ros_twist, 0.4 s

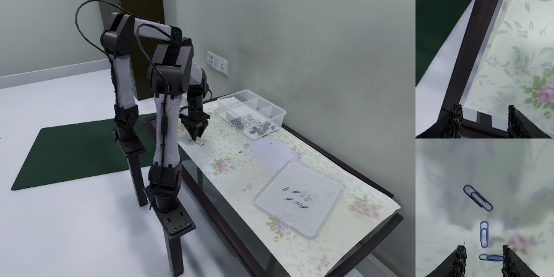R 238 45 35, 0 0 -100, 97 24 0, 28. L 273 299 126, 0 0 -100, 34 -94 0, 36. Camera -153 -679 631, 42 69 -59, 85 -52 0

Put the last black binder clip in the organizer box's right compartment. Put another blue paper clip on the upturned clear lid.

right_twist: {linear: {x: -0.011, y: -0.012, z: -0.039}, angular: {x: -0.02, y: 0.03, z: 0.00}}
right_gripper: {position: 0.029}
left_twist: {linear: {x: 0.000, y: 0.000, z: 0.000}, angular: {x: 0.00, y: 0.00, z: 0.00}}
left_gripper: {position: 0.035}
